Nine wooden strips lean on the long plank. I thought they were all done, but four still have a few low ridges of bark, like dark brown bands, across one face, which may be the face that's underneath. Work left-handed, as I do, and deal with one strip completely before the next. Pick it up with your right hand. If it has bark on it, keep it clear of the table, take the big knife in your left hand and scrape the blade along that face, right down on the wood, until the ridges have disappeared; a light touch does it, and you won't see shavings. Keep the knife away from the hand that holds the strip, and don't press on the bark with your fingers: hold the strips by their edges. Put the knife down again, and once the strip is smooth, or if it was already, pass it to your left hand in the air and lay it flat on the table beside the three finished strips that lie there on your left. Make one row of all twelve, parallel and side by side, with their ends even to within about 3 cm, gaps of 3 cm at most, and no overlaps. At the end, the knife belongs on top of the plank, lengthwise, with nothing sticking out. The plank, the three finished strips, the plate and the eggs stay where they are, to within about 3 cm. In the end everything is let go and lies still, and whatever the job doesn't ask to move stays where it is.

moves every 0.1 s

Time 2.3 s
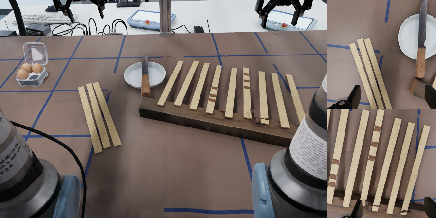C546 R588585412505599488600495498087 L441578419507600506599492512087

R485506496501501500460 L500505498500508500460
R469512491501502500460 L500511497500517501460
R446522485502504501460 L500519494501530502460
R427528480503506501490 L500525493501540502490
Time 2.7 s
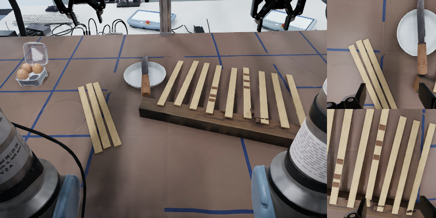C546 R581587410505599488600495497069 L441580418507600505600493500067

R413534476504507501460 L500530491501548502472
R405537473504507501474 L499532490501553503485
R401539471504507501489 L499534490501555503500
R399539470504507502489 L499535490501556503500
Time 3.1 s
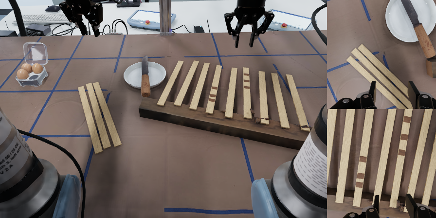C546 R559596405504600491599495491039 L441588416507600503591495459046

R399540470504508502494 L499536490501556503500
R398541470504508502500 L500536490501557503500
R398541470504508501500 L500536490501557503500
R398541470504508501500 L500536489501557503500
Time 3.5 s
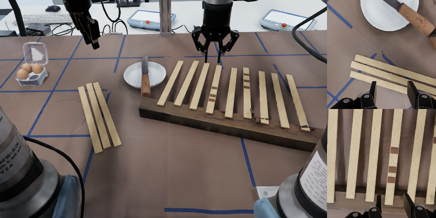C546 R535606399502600494599497484036 L441596413506600501562498422045

R398542470504508501500 L500536489501557503500
R399543470504508501500 L500536489501557503500
R404550472504507502500 L500536489500557503500
R409557473504507502500 L500536490500557503500
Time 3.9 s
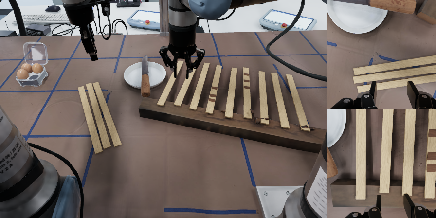C546 R510616394501600498597498478036 L441605411503600500520499402045

R431559479503506501500 L499536490500556503500
R451559485502504501500 L499535490501555503500
R471544490 L499530491501547502500
R485530495 L500525493501540502500
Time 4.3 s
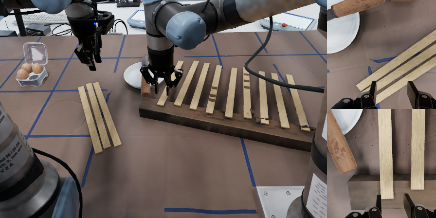C546 R497629390500600500597500474036 L440613409501600500475500403045

R493517497 L500517495500527501500
R497508499 L500511497500517501500
R499504499 L500506498500509501500
L500503499500505500500
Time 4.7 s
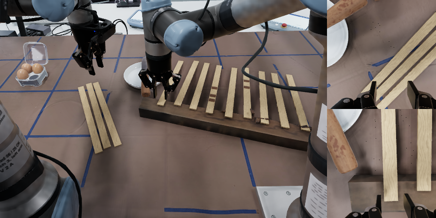C546 R495632390500600500596500474036 L440616408500600500458500409045

L500502499
hold
hold
hold
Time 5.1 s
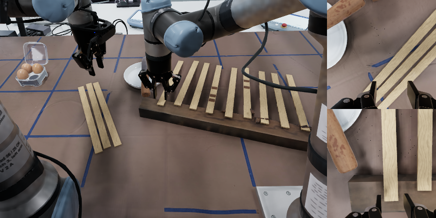C546 R495633389500600500596500474036 L441616407500600500456500410045

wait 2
R500500500
R500501500
R500502500
R500503500
R500504500
R500505500
R500505500
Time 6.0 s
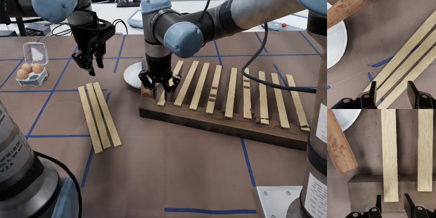C546 R495633389500600500596500474036 L440616407500600500457500410045

R500505500
R500505500
R500505500
R500504500
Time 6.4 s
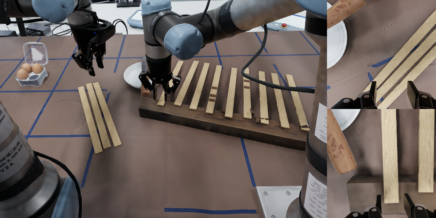C546 R495634389500600500596500474036 L440616407500600500457500410045

R500504500
R500504500
R500505500
R500505500
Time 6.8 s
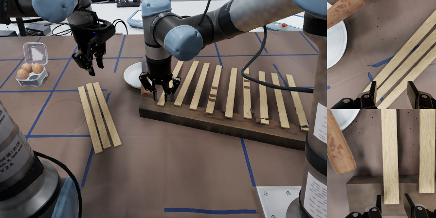C546 R495635389500600500596500474036 L440616407500600500457500410045

R500505500
R500505500
R500504500
R500504500
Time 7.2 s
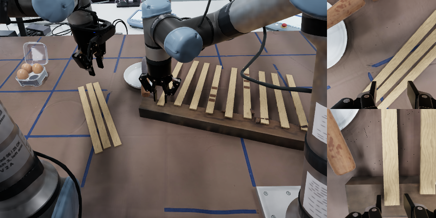C546 R495636389500600500596500474036 L440616408500600500457500410045

R499505500
R500505501
R500505501
R500505500
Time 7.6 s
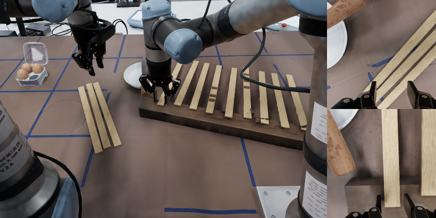C546 R495637389500600500596500474036 L440616408500600500457500410045

R500504500
R500504500
R500504500
R500505500
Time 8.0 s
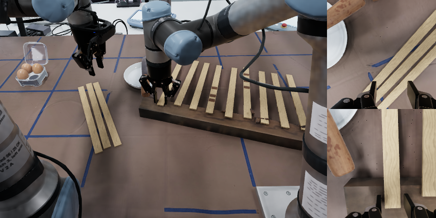C546 R495638389500600500596500474036 L440616408500600500457500410045

R500505500
R500505500
R500505500
R500505500
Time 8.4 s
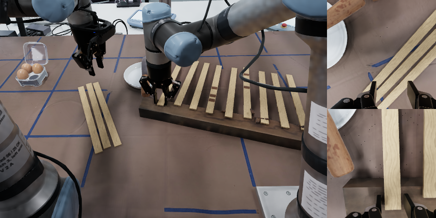C546 R495639389500600500596500474036 L440616408500600500457500410045

R500505500
R500505500
R500505500
R500505500
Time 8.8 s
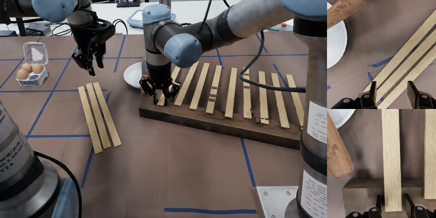C546 R495640389500600500596500474035 L440616408500600500457500410045

R500500500
hold
R500499499
R501498499
R501497499
R500496499
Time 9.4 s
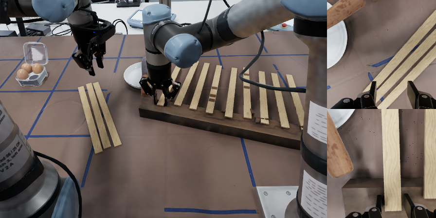C546 R495640389500600500596500474035 L440616408500600500457500410045

R500497500
R499497501
R499497501
R499498501
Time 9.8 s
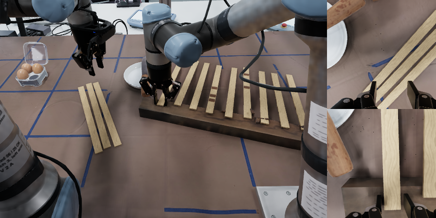C546 R495639389500600500596500474035 L440616408500600500457500410045

R499496502
R499495502
R499495502
R499497501
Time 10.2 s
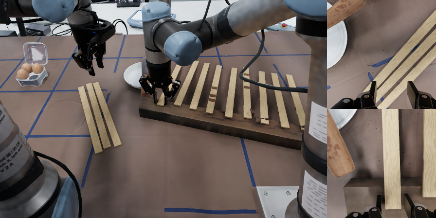C546 R495638389500600500596500474035 L440616408500600500457500410045

R500498501
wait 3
R500503500
R501506499
R501506499
R501506499
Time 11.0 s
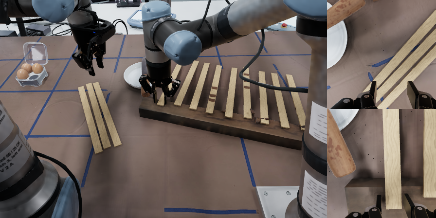C546 R495638390500600500596500474035 L440616408500600500457500410045

R501505499500500500464
R501503499500500500464
R501501499500500500464
R501499499
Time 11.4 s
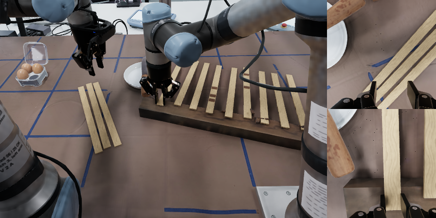C546 R495639390500600500596500474024 L440616408500600500457500410045

R502482500500499500475
R503465500499498501477
R513451500497487508477
R522441501494475515477
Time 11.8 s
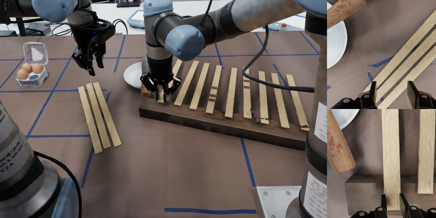C546 R496633389498600499597502477023 L440616408500600500457500410045

R536446501493466523490
R547453500492460529490
R555465500493459534490
R560474500495459538490
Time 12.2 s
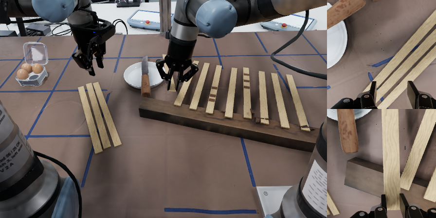C546 R507622389478597489597523507023 L440616408500600500457500410045

R562481500497460541490
R562486500499462544490
R562488501501465546490
R561490501503467548490
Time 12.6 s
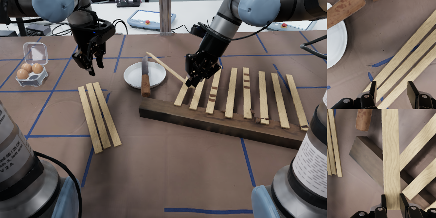C546 R522619388452584475577554535023 L440616408500600500457500410045

R561490501505470550490
R561491501506473552490
R561490503508476554490
R562489503509478556490
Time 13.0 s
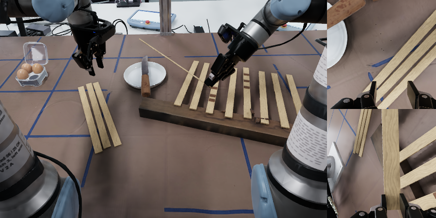C546 R535618387431562464541575552023 L440616408500600500457500410045

R563489503510482558490
R564489504511484560490
R564489504512488561490
R564489504513491562490
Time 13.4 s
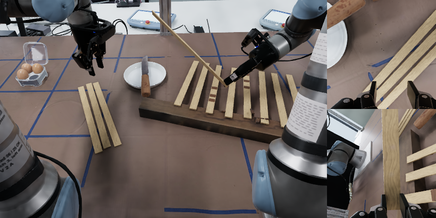C546 R549617387415531457498579561023 L440616408500600500457500410045

R557489504511495555490
R550490503510498548490
R536492503507500534490
R523494503504501522490
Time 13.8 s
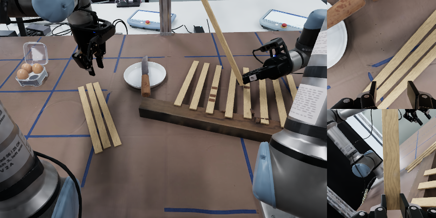C546 R561615387411500455466565568023 L440616408500600500457500410045

R513496502502501512490
R506498502501500506490
R503498501
R502498501
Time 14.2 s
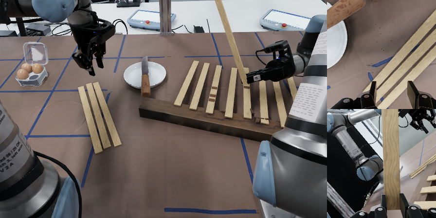C546 R563614388411494455461561569023 L440616408500600500457500410045

R501499501
hold
hold
hold
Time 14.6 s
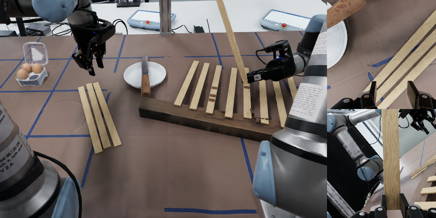C546 R563614388411493455461561569023 L440616408500600500457500410045

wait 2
R497505500503502493490
R494510501506503486490
R486514501511505475490
R480517502515507467490
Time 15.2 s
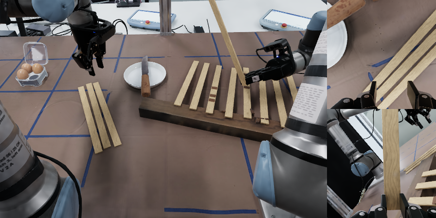C546 R562616388410505457469562572023 L440616408500600500457500410045

R474517503518508460490
R469516503520509457490
R467514503521510455490
R466512503521510454490
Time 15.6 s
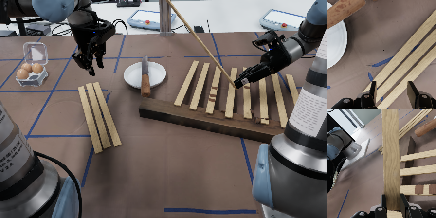C546 R555621389416542466496557582023 L440616408500600500457500410045

R466511503522510454490
R467509503522510453490
R467508503522510453490
R467507503522510453490
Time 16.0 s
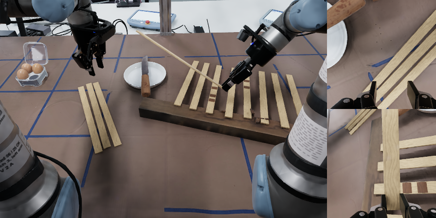C546 R547624389439577480522540589023 L440616408500600500457500410045

R467506503522510454490 L514500503
R468505503522510455490 L527500505
R472503503520509462490 L549500510
R476502503517507468490 L566500514
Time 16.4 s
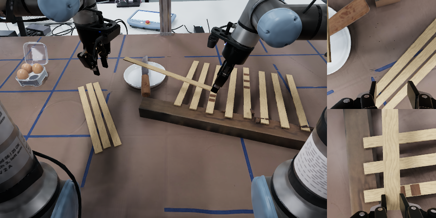C546 R540626390472596497539514591023 L446616408500600500457500410045

R483500502512505478490 L579500516
R489500501508503486490 L587500517
R494500500504502493490 L590500518
R497501500502501496490 L591500517
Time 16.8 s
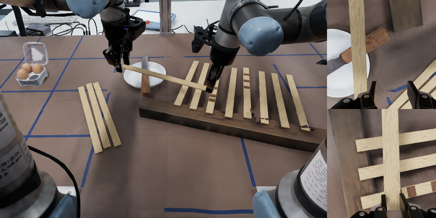C546 R537626391486599506543501590023 L466616412500600500457500410045

L579500515
L567500513
L546500509
L529500506
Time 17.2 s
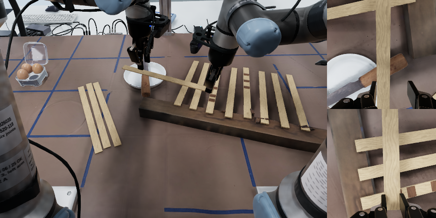C546 R536626391488599506543500590023 L483616414500600500457500410045

L516500503
L508500502
L503500501
hold
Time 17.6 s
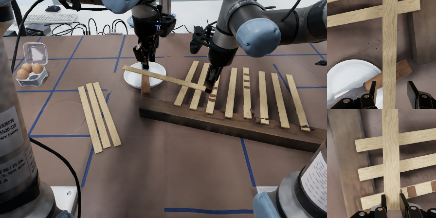C546 R536626391488599506543500590023 L486616415500600500457500410045

L498500500
L497500499
L497500499
L497500499
L498500499
hold
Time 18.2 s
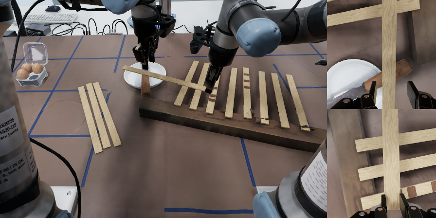C546 R536626391487599506543500590023 L486616415500600500457500410045

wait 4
L497514504
L494528507
L494538506
L495544505500501500500
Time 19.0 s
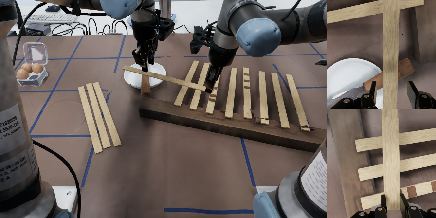C546 R536626391487599506543500590023 L485621416500600500457500410045

L497534503500501500460
L498524501500501500460
L499514500499501500460
L499508500
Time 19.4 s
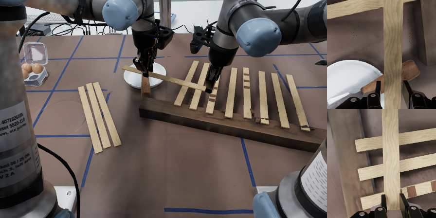C546 R536626391487599506543500590023 L484627416501600500456501410028

L499505500499500501467
L499504500499500501476
R500500500500500500523 L499502500500500501476
R500499500500500500523 L500501500500500500476
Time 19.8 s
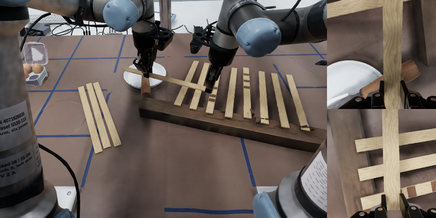C546 R536626391487599506543500590023 L484628416500600500456500410023

R501487499500503500523
R503474498500506500523
R498465497498519500522 L484500498500503500490
R493461496497530499505 L467499496500507500490
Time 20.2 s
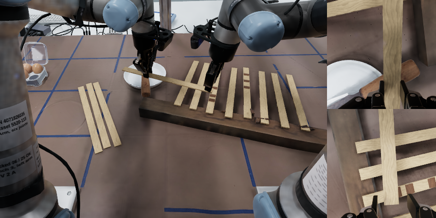C546 R536621391488599507549500587046 L483629416500600500455500411023

R481469496496541498490 L443499494500521500490
R470478496495548498490 L425497492501533500490
R462491496495551498490 L413503490501544500490
R458502497494553498490 L406510489501551500490
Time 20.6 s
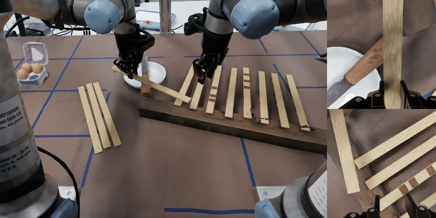C546 R530615390492599507577502564038 L467629415500600500435500424023

R456512497494554498500 L415530490500550500490
R456518497494555498500 L427549491500547500490
R458523497494555497500 L449556494500534500490
R459527497494555497500 L468557496500522500490
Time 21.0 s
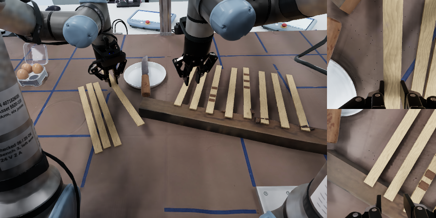C546 R520618390496600505597503523035 L449638414500600500412500453023

R464532498494554497500 L483543497500512500490
R468536498494553497500 L492528498500506500490
R476539498496541498500 L496515499
R484542499497529498500 L498507499
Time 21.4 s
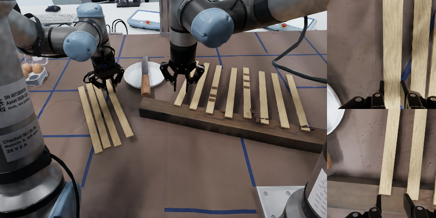C546 R512626390499600501598501481035 L446647414500600500408500460023

R490533499498517499500 L499503500
R495524499499509499500
R498515498499505500500
R500509498
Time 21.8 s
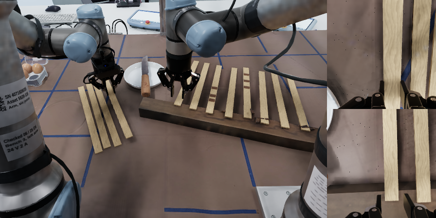C546 R510632390500600500596501470035 L446647414500600500408500460023

R500505498
R500504499
R500502499
hold
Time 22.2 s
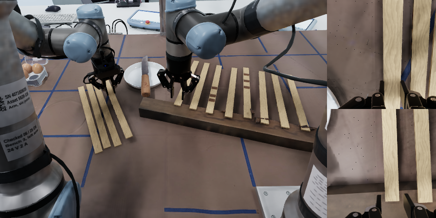C546 R510633390499600500595501469035 L446647414500600500408500460023

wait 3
L500501500
L501502500
L501503500
L501504500
L501505499
L501505499
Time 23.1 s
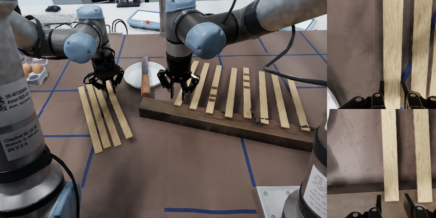C546 R510633389499600500595500469035 L446648414500600500408500460023

L500505499
L500505499
L500505499
L500505499
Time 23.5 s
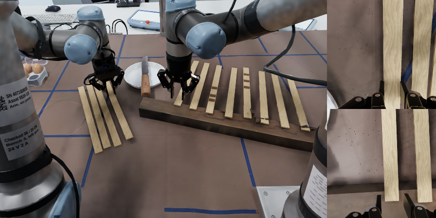C546 R510633389499600500595500469035 L446649414500600500408500460023

L500505500
L500505500
L500505500
L500505499
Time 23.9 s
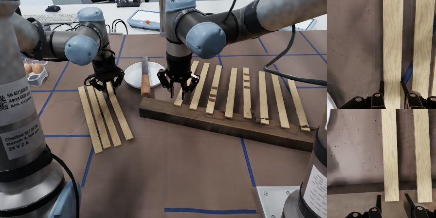C546 R510633390499600500595500469035 L446649414500600500408500460023

L500505499
L500505499
L500505499
L500506500
